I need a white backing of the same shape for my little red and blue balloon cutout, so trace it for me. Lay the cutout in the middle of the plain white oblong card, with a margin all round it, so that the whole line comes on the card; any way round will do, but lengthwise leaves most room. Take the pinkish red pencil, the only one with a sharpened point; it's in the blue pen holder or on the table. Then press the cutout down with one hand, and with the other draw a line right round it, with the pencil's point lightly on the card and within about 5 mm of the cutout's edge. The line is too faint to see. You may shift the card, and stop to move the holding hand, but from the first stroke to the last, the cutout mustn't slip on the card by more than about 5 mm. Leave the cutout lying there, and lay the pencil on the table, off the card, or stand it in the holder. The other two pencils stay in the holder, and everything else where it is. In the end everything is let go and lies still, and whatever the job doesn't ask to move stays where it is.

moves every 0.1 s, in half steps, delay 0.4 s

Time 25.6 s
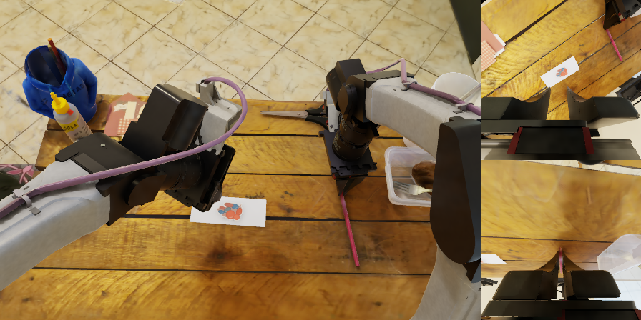C562 R551674326502600499599499510006 L492646314542581541582486445035

R494502497
R494502497
R494502497
R494502497
R494502497
R494502497
R494502497
R494502497
R494502497
R494502497
R494502497
R494502497
R494486497 L500498500503490491500
R494470497 L499498499504482482500
R484444499499504507495 L494494497504474476500
R476416513504506510495 L493492496501472473500
R476416530513506510495 L496496496498478479500
R456414533513514518495 L494496497497478480500
R439412524510524527495 L494496497498476479500
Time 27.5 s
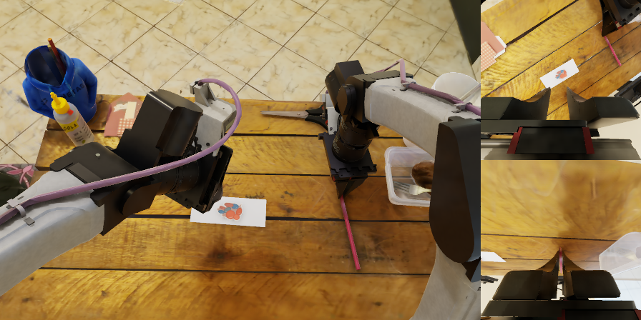C562 R550674322501600492600500510006 L491645315545575547584482449035

R444420526511522525495 L494496497498478482500
R432428523511524528495 L494496497500478480500
R422430519509526531495 L493496501500476480500
R421432517507526530495 L492498500498478482500
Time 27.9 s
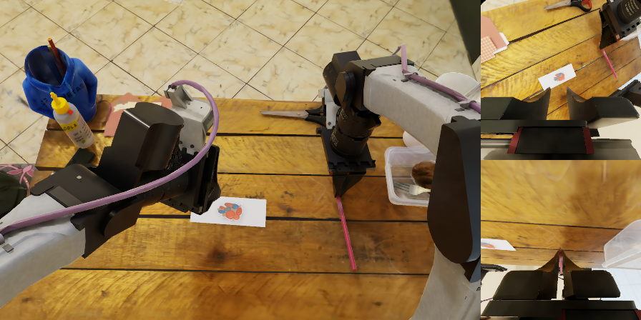C562 R544666323493599489600508502006 L491644314549568555586472458035

R412436518506528531495 L492498503498476482494
R408440516506528531495 L492500503501474482494
R410444515506528531495 L490502504500474483500
R408450516504530532495 L490502504501472482500
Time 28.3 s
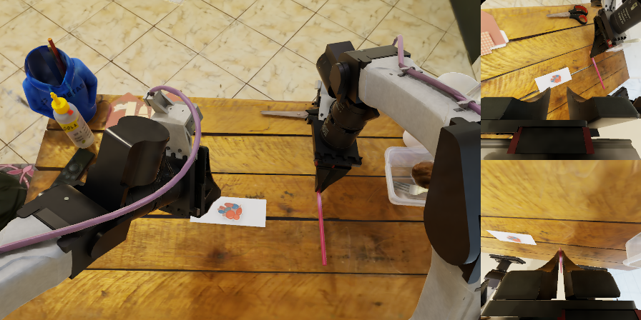C562 R535663323481597488598518492006 L491643314551562559586463464035

R414454510502530533495 L493504507501474482500
R424458503497528531495 L493506504500474483500
R449460498497520523495 L497506503497482489500
R459460499499518521495 L500508503499482490500
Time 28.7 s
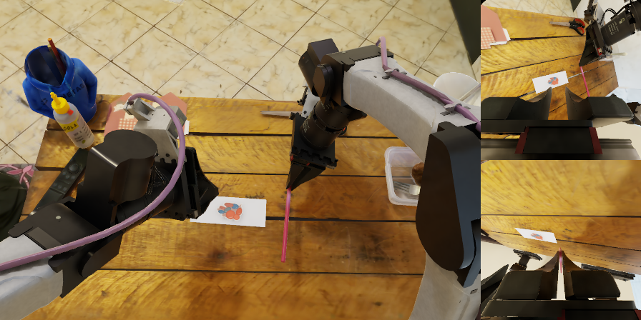C562 R521660324467594490593531480006 L490642314551555566585455472030

R463462503502518521495 L503506503500484489500
R462462502502518521495 L501508501500484489500
R466458500503516520495 L500508503499484490500
R472454503503514517495 L500508503499486493500
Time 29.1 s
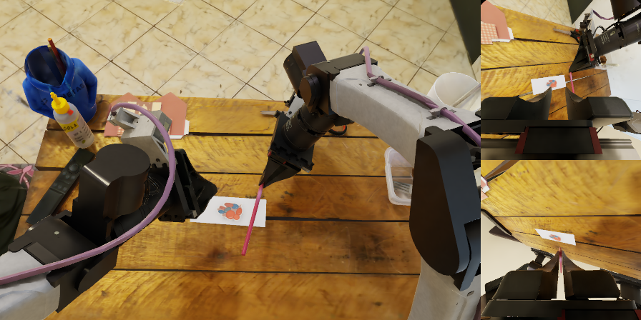C562 R510661324454589492585541467006 L490642315549549572582447480030

R479452504504510516495 L500506503499488496500
R479450507506512520495 L503510503500486492500
R480452506506516523495 L507512504503482489500
R480452503503520525495 L507520504501480487500
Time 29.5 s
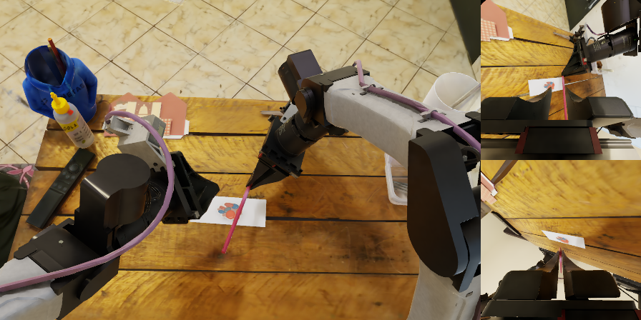C562 R506662323449585492580545460006 L490643315548546575580443483030

R482448504502518524495 L501524504496480490500
R489448506503512517495 L496528504493484496500
R494448509506508511495 L497524503494488500500
R499448510510504510495 L500518503496492501500
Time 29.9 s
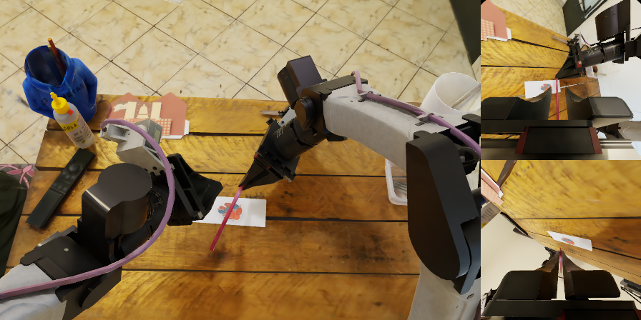C562 R503663324441581495573550454006 L492642315548539579576437484030

R500450511513504507495 L499518501496494504500
R501452513513502507495 L499518501496494504500
R501452513513502507495 L499516501496496504500
R501458513511502506495 L499514501496496504500
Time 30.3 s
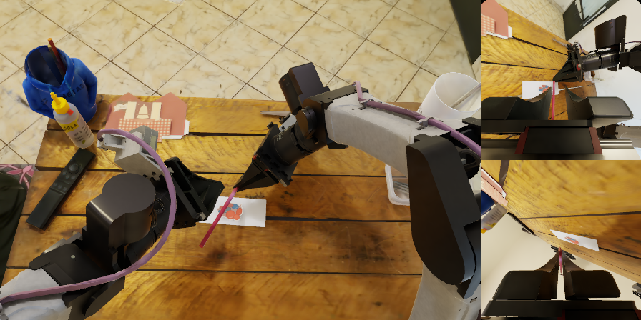C562 R501662323438578495569551449006 L492643315545538581575435489030

R501472510509500503495 L499508501
R500488506
R501496504
R501496504
